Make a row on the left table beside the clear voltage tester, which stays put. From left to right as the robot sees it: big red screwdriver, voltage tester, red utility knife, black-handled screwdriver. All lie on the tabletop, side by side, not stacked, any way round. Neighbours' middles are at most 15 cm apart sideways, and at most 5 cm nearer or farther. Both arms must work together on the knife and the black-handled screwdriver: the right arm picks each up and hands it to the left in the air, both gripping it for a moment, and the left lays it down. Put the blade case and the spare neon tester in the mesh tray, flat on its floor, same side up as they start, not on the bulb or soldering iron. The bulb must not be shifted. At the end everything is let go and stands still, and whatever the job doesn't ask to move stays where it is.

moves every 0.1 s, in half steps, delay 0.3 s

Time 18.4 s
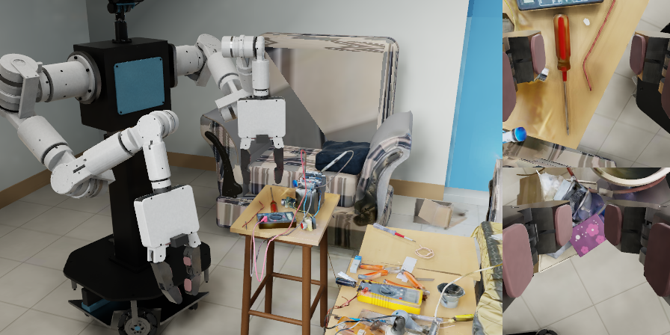C520 R450697554516597482425500433043e368634601 L504665680503600501400503501092e494609739 E500539

hold
hold
hold
hold
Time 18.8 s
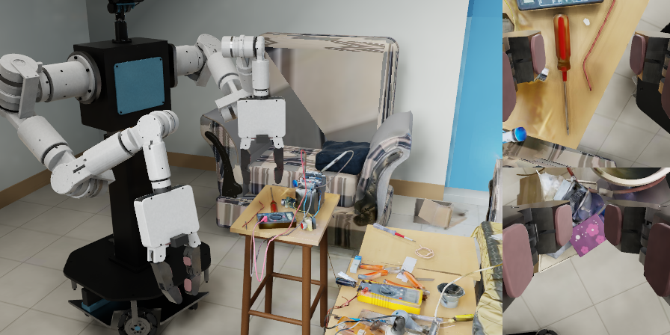C520 R450697554516597482425500433042e368634601 L504665680503600501400503501092e494609739 E500539

hold
hold
hold
hold
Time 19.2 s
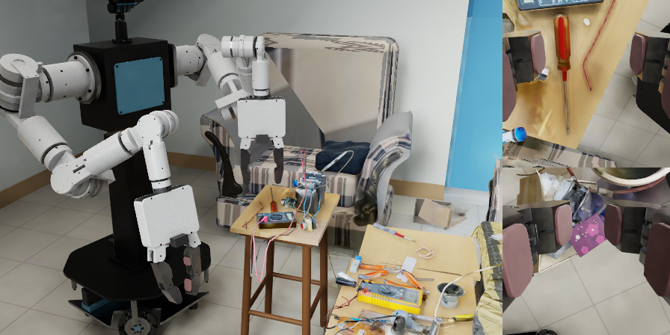C520 R450697554516597482425500433042e368634601 L504665680503600501400503501092e494609739 E500539

hold
hold
hold
hold
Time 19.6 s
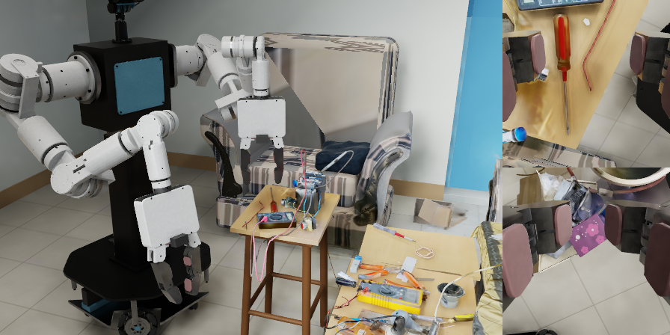C520 R450697554516597482425500433042e368634601 L504665680503600501400503501092e494609739 E500539

hold
hold
hold
hold
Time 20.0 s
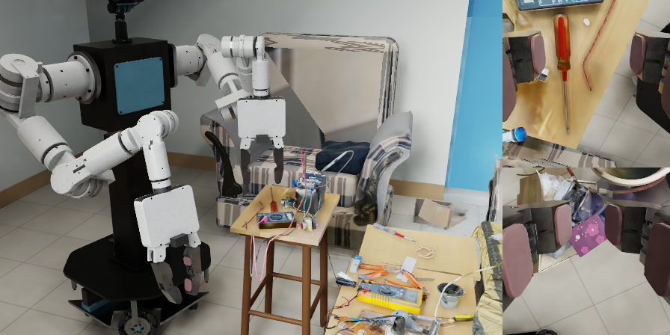C520 R450697554516597482425500433041e368634601 L504665680503600501400503501092e494609739 E500539

hold
hold
hold
hold
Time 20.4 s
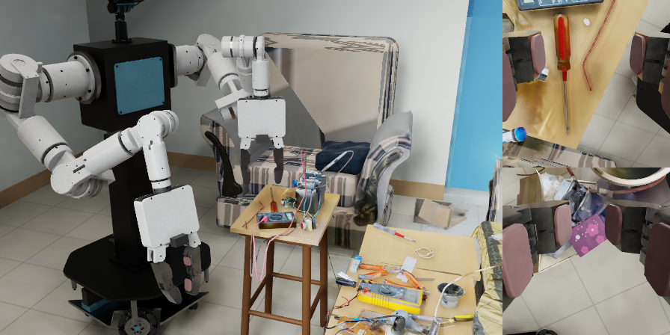C520 R450697554516597482425500433041e368634601 L504665680503600501400503501092e494609739 E500539

hold
L504526505500498500509
L508552509500498500509
L509568514
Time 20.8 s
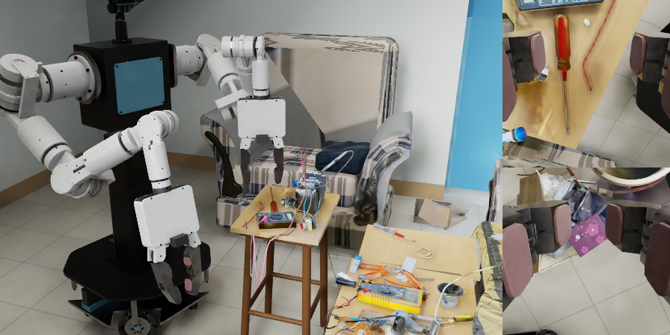C520 R450697554516597482425500433041e368634601 L504665680503600501400503501092e494610740 E500539

L510572515500498500500e537536542
L509564511e544522541
L516554510502498499500
L508548501
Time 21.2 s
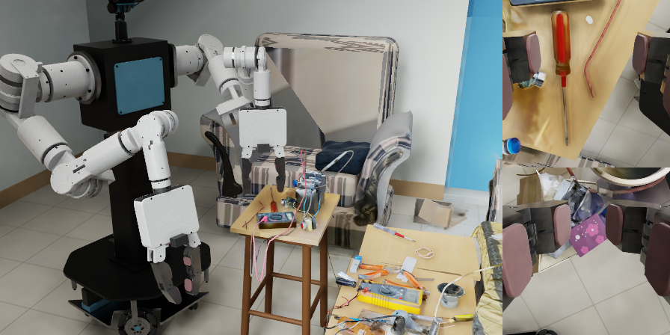C520 R449697554516597482425500433041e368634601 L505677681502600500400502500099e496616743 E500539

L504546499
L503542500e522502518
L503538500e526496520
L508522504
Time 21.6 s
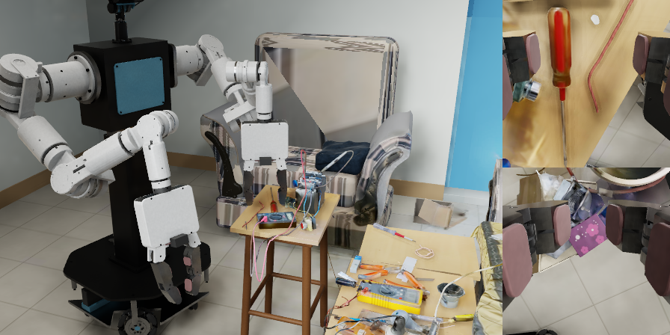C520 R449697554516597482425500433041e368634601 L507687681503600500400503499100e501620749 E500539

L504506502
hold
hold
hold
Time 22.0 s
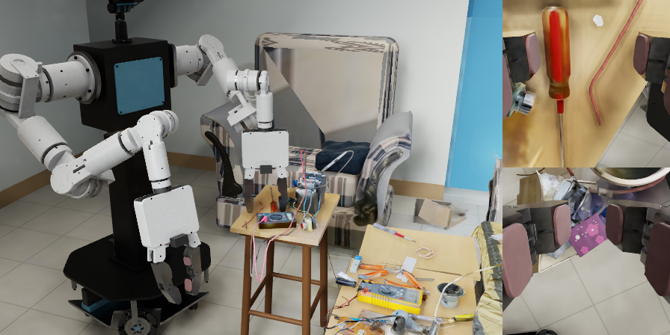C520 R449697554516597482425500433041e368634601 L507692681503600501400503499100e504621752 E500539

hold
hold
hold
hold
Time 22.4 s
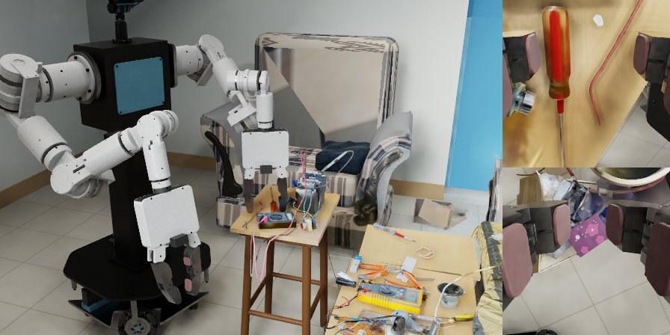C520 R449697554516597482425500433041e368634601 L507692682503600501400503499100e504621752 E500539

hold
hold
hold
hold
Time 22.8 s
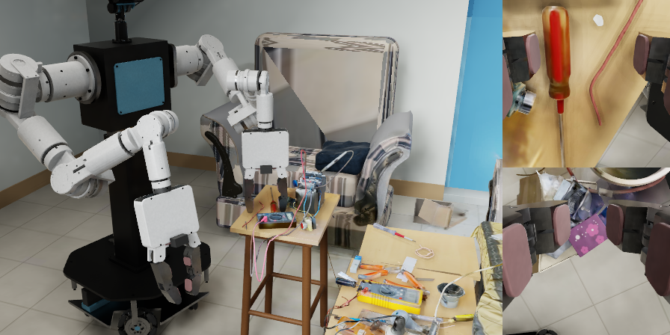C520 R449697554516597482425500433041e368634601 L507692682503600501400503499100e504621752 E500539

hold
hold
hold
hold
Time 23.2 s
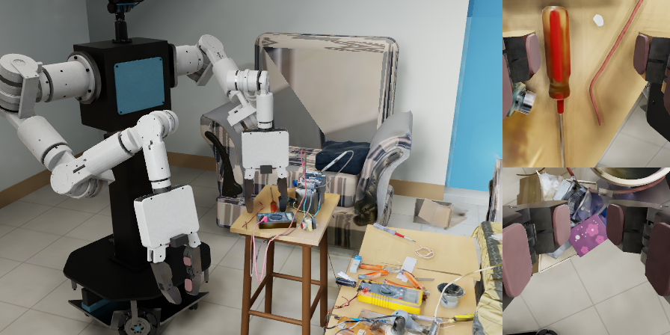C520 R449697554516597482425500433041e368634601 L507692682503600501400503499100e504621752 E500539

hold
hold
hold
L503502500500508500480
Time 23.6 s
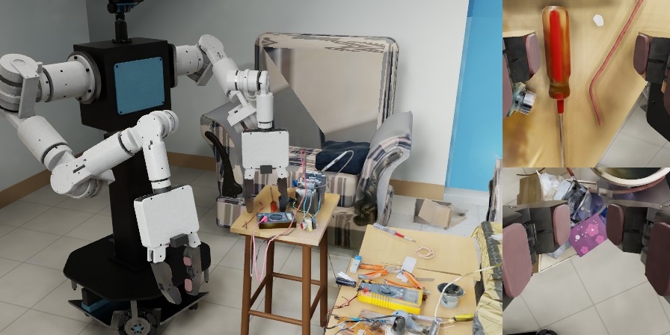C520 R449697554516597482425500433042e368634601 L507692682503600501400503499100e504621752 E500539

L504502502501514502480
L504502502501516502496
L506502501500516500490e520484509
L507502502500516500496e523484512
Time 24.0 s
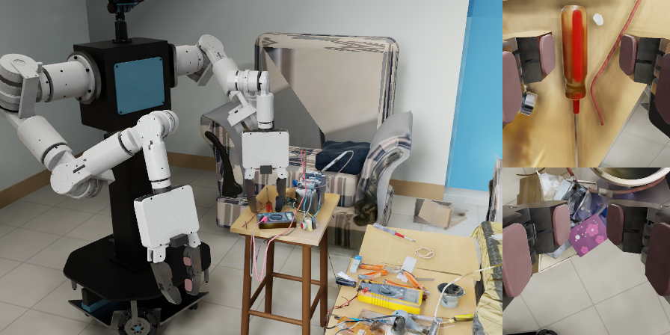C520 R449697554516597482425500433042e368634601 L508692682502600501400502505081e505621752 E500539

L511502504502516499490
L507502502500516500500
L504502502500516500490
L505504503501516502480
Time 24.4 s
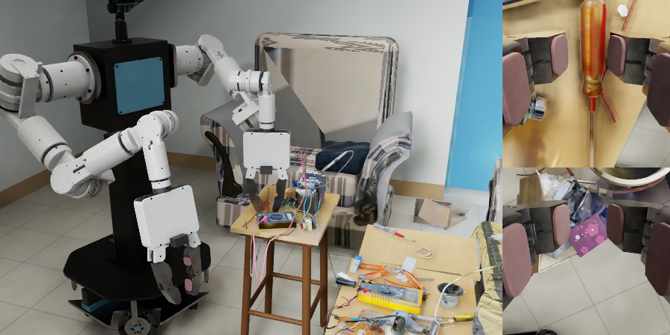C520 R449697554516597482425500433042e368634601 L509692682502600501401502517062e508618754 E500539

L504504502501516502494
L506502501500508500508
hold
hold
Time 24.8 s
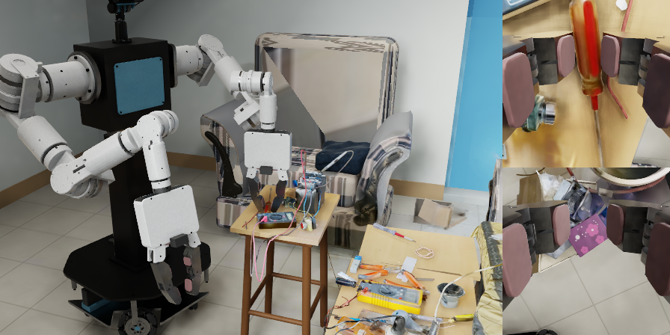C520 R449697554516597482425500433043e368634601 L509693682502600501404501529043e509617754 E500539

hold
hold
hold
hold
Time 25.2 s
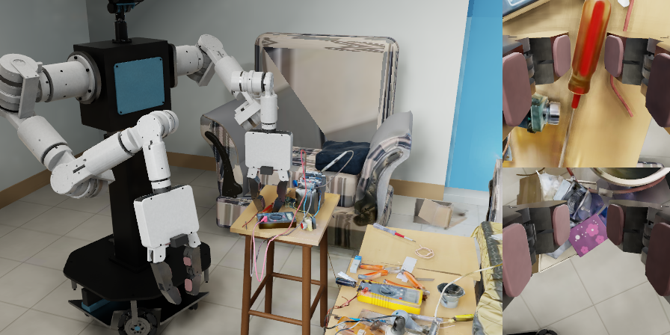C520 R449697554516597482425500433044e368634601 L510693683502600501404501530041e509617755 E500539

hold
hold
hold
hold
